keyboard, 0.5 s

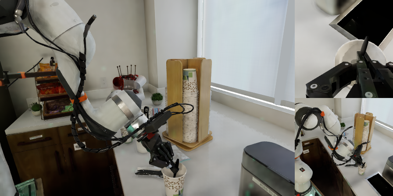R 70 410 507, 61 71 -35, -52 3 -86, 4. Camera 527, -2 28 96, 100 6 0

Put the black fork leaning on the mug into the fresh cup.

> x4
